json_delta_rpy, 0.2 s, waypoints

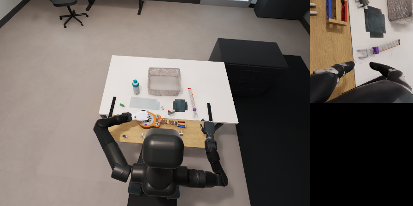R 429 -324 176, 62 33 -72, 77 -7 63, 23, tips -16 95 167, -16 143 177, -33 104 137, -39 104 115, -53 104 115. L 477 129 91, 25 -19 -95, -9 -98 18, 22, tips 42 110 147, 41 160 145, 50 116 106, 63 116 91, 86 113 82. Camera -88 29 1286, 52 3 -86, 8 -100 2

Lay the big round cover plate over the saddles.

{"right": {"position": {"x": -0.7, "y": 0.9, "z": 0.4}, "rotation": {"roll": -0.1, "pitch": 0.0, "yaw": 0.3}, "grip": 0.42, "thumb": {"thumb_x": 0.1, "thumb_y": 1.0, "thumb_z": -0.3}, "index": {"index_x": 0.1, "index_y": -1.2, "index_z": -0.2}}, "left": {"position": {"x": -2.2, "y": 1.6, "z": -2.2}, "rotation": {"roll": -0.5, "pitch": 0.4, "yaw": -0.4}, "grip": 0.69, "thumb": {"thumb_x": 0.0, "thumb_y": -4.0, "thumb_z": 1.3}, "index": {"index_x": 0.6, "index_y": 6.1, "index_z": 0.8}, "little": {"little_x": 0.0, "little_y": 0.0, "little_z": -0.1}}}
